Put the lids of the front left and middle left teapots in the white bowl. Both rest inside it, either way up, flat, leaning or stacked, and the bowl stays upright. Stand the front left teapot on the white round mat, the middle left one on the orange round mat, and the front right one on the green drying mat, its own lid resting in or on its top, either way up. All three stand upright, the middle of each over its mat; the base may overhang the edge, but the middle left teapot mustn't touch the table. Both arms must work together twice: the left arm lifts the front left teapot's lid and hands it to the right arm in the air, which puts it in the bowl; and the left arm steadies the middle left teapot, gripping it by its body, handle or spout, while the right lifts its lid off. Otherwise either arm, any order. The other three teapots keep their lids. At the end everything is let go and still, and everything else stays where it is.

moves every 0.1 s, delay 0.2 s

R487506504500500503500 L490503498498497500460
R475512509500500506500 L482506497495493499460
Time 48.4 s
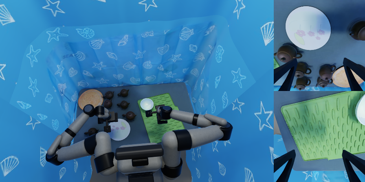C560 R540774350500600500492500600089e599687303 L448776344500600499401500488090e395716278

R477512508499500505500 L483506497496493498464
R479513507499500505500 L484505497496493498484e496475500
R475514511499501506500e488514517 L482506496495492497500e496473501
R473514510499501506500e487514518 L476504499496492499500
R471512510500499506500 L476504500496492499500
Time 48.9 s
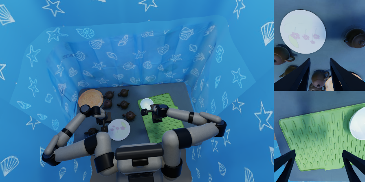C560 R530778354491600499491500600089e597694309 L441779341503600491402501478038e394710277

R469512513500499507500 L479505497495492498500
R473515510499500506500 L481505497496493497500
R472515509499501507500 L482506496496493496500
R470515510499501508500 L479507496495492496500
R473514509499500506500 L481506497495493497500
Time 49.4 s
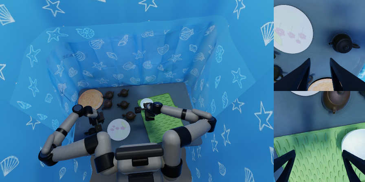C560 R515784360480598498490500599089e590703317 L428782341505598483407499464038e393705277

R472515508499500506500 L482506496495493497500
R471514511500500507500 L481506496495493496500
R474513510500500506500 L482507495496493496500
R485509506 L492504497498497498500e501499502
R488507507500501502500 L496502498498498498500
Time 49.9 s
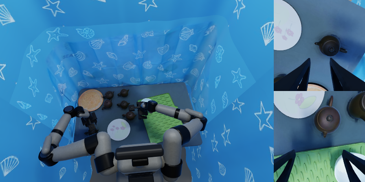C560 R500790365467594496489501599089e584714321 L416786339512596476413498451038e393705277

R489507509500501503500 L494501500499497497500
R489508507 L492502501499496497500
R491508505500500502500 L495502500499498497500
R493506504 L497501500499499498500
R496505505501501501500 L498500500499499499500
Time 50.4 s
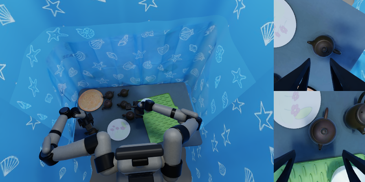C560 R493793367462592495489501599089e579719323 L411788338516595473416498446038e393706277

R497505504 L499500500
R498505505501501501500 L500501499499499498500
R498504505 L500501499e501496504
R499504505 L500501499e501495505
R498504504500501500500 L499499503501500499500
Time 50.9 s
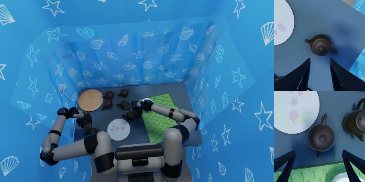C560 R489794368459591495488501599089e577722324 L408788337518594471418498443038e394707278

R500504504 L500498504
R502503503 L502499502
R502503502 L503499502
R503503502 L503499502
R503503502 L503499502
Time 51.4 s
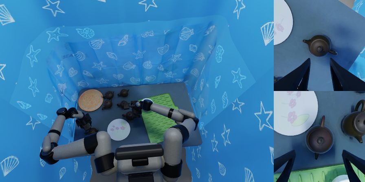C560 R488795369459591495489501599089e576723324 L407789337518594471418498442038e394705279

R503503502
R503502502
R502501501
hold
hold
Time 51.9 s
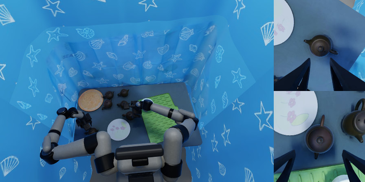C560 R489795369459591495489501599089e576723324 L408788338518594471418499443038e394706279

hold
R496514500 L502511497
R492525499 L503520495
R490525497 L503521493
R490520495 L502517496
R492516498 L499513499
R494514498 L500511499
R494511497 L500511498
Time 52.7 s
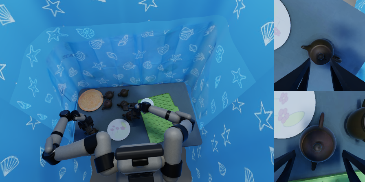C560 R487805370459591495490501600089e572728324 L410796335519594471417499444038e394710278

R494509498 L500509499
R495507499 L499506500
R496506498 L498505500
R496505499 L498505501
R496505499 L499505501
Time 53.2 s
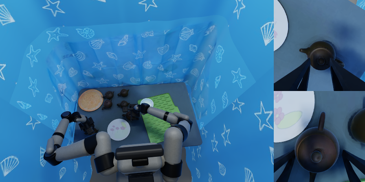C560 R485810370459591495490501600089e570731324 L410800334519594471417499444038e395713278

R497505498 L498505500
R497505498 L498505500
R497504499 L498503501
R497502499501499501492 L498502501500498500492
R497500499501499501492 L497501502500498501492
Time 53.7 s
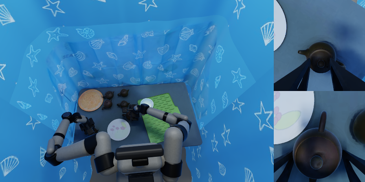C560 R484812369459591495490501600089e569732323 L411802334519594471417499444038e395714278

R499500499500500500485 L498500502500499501485
R499500499500500500485 L499500502500499501485
R499500499500500500492 L499501501500499500486
R499500499500500500492 L499500501500499500490
R499500499500500500492 L498500501500500501491
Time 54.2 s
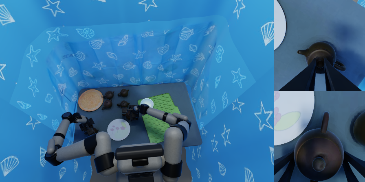C560 R484813369459591495490500599083e568733323 L411802334519594471418499443014e395714278

L499500500500500501492
L499500500500500500495
L499500500500500500495
hold
hold
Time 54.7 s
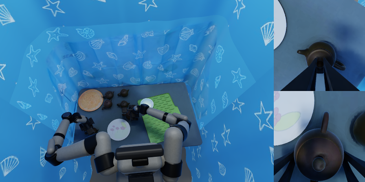C560 R484813369459591496490500599083e568733323 L410802334520594471418499443013e395714278

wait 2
R500495500 L500491500
R500489499 L500483500
R501482500 L510477502498495498490
R502476503 L517475504495491497490
R509472504 L525482503493489495490
R515472501 L528488505493487494490
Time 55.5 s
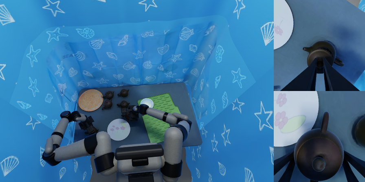C560 R483809368459591495489501599083e570731323 L413796335523593471421500439013e394710278

R528481499 L531492505493486493490
R537490497 L532494504493486492490
R527497498 L520497502496492495490
R525498498 L520497502496492495490
R527496495 L527495505495488492490
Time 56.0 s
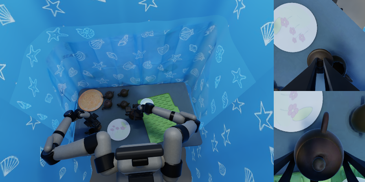C560 R493801365460591495490501599083e579724321 L425790338539586468437499422013e394707278

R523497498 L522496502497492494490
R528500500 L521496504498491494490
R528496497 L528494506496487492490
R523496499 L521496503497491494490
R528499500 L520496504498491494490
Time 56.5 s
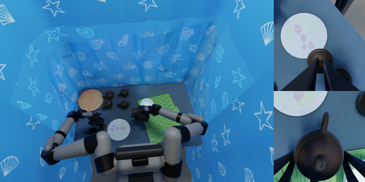C560 R504801362459591494489501599083e588719316 L435789340552580470451499413013e394707278

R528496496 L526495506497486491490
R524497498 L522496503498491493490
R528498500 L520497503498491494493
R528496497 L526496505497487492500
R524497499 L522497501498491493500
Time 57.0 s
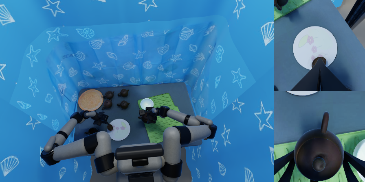C560 R518801359460591495489501599083e595713310 L445786343565572477467500406000e394707278

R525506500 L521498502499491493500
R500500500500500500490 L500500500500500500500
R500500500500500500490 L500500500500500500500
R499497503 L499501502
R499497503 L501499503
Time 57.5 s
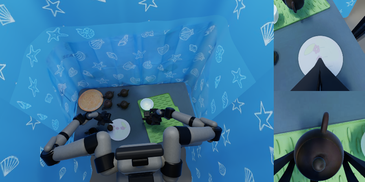C560 R526803356460591494490502599083e598709306 L452785343573566483477500403000e394706277

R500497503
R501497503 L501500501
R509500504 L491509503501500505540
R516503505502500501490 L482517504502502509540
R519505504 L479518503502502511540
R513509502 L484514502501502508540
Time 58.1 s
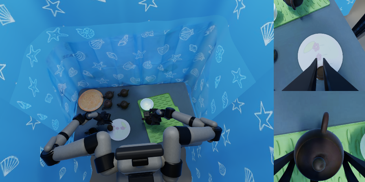C560 R526802357458591495489501599083e599709306 L450786344570569484477500403021e394707277

R504510503 L487511501501502507537
R501510504 L488510501501502506521
R499507503 L490509500501502505506
R499505503 L492508500500502504500
R499504504 L494506499500501504500
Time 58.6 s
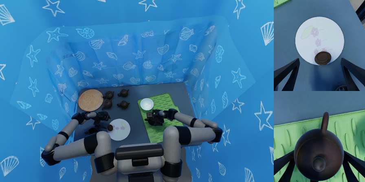C560 R531808356459591495490501599083e599710305 L442792346560578485474501403080e395708278

R499503504 L495505500500501503500
R499502504 L495505500
R499502504 L495504500500501503500
R500503504 L494505499500501503500
R499502504 L495504499
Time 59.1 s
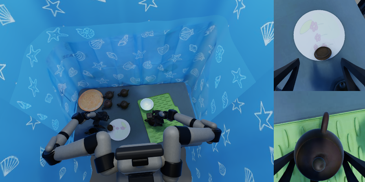C560 R531810356459591495490501599083e599712305 L440794346556581484473500404080e395709278

R499500504502499500514 L497503499
R499499504502499500508 L498503498
R499498504501500500506 L499502498
R499498503 L499501499
R500499502
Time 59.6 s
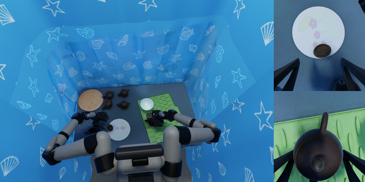C560 R531811357459591495489500599088e598713305 L439795346555582484473500404080e395709278

hold
hold
hold
hold
hold
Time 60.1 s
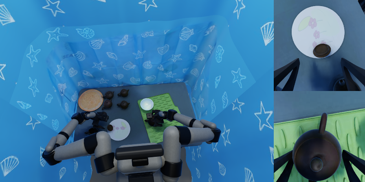C560 R531811357459591496489500599089e598713305 L439796346555582484473500404080e395709278

L500503498500495501492
L499506496500490501492
L504517494500487501500
L508526492499488500500
L511523491499492499500
L511518495499496499500
L510515499
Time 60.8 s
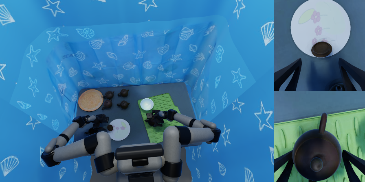C560 R531811357459591496489500599089e598713305 L438803345555584493488499401072e394709276

L509514500
L505514499
L504511499
L504509499
L503508499
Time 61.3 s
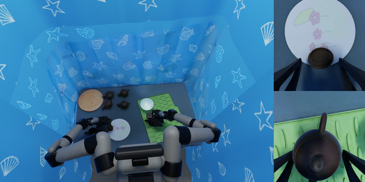C560 R531811357459591496489500599089e598713305 L442809344555583493489499401072e396715276

L502508499
L502507499
L502507499
L503508499
L502506499500498501492
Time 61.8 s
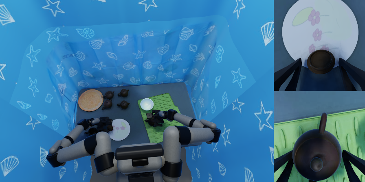C560 R531811357459591496489500599089e598713305 L443811344555583493489499401072e396717276

L501504499500498500492
L501502499500499500485
L502501499500499500485
L501501499500499500485
L501501499500499500485
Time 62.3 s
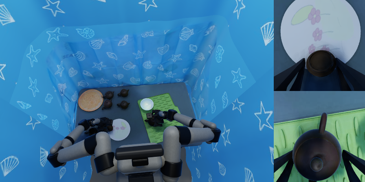C560 R531811357459591496489500599089e598713305 L444813344555583494489499401056e397718276

L501501499500499500492
L501501499500499500492
L501501499500499500492
L502501499
L502501499
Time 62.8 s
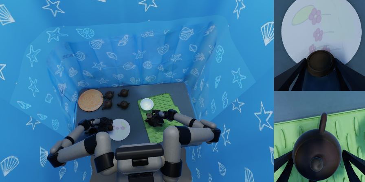C560 R531811357459591496489500599089e598713305 L444813344555583495490500400054e397718276

L501501498
L501501498
L501501499
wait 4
R502493501 L501493499499501500490
R504487501 L501485499499502501490
R505480501 L502482501500507504490
R505478501 L499481507502511507490
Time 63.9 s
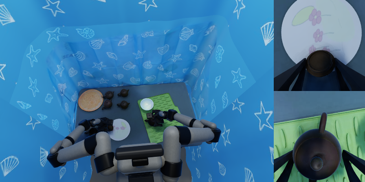C560 R531810357459591496489500599089e599712305 L445812343555583494490499400054e396718276

R503477500500498501500 L500483508503515509490
R501476500500498502500 L502486506503516510490
R495477500499496504500 L502488506504516510490
R490478500499495504500 L504488507504517509490
R484483499499494505500 L503488507504517509490
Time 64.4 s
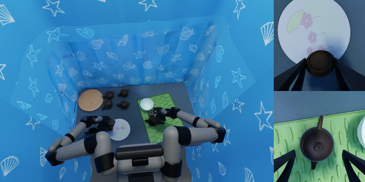C560 R533800358457590496488499599089e601705303 L445807343541590485470498405054e396714278

R480486498498493506500 L505487507505518508490
R480491499498494506492 L505488507506518508490
R477493499498494506492 L504489506506518508490
R478494498498494505485 L504489506507517508490
R477494498498493506485 L504489507507517508490
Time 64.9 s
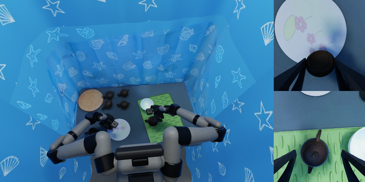C560 R526793359451587490478499598083e600704305 L447803344523596483445498417054e397715280

R478494499498493506485 L504490506507518508490
R479494499497494505485 L503490507508518508490
R478494498497494505485 L504490507508517507490
R477494498497493506485 L503490507508517507490
R477494498497493506485 L503490506509517507490
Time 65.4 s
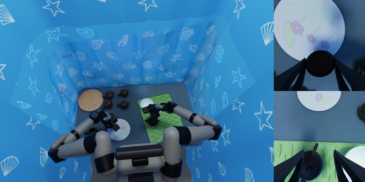C560 R516790360445582483469499595052e598709308 L449801345507599490424499435054e397716281

R478495498497494506485 L503490506509517506490
R477495497497493506492 L503491506509517505490
R478495496497493505500 L502491508510517505490
R477494497497493505500 L504490507511518504490
R478494497497493505500 L503491506510517503490
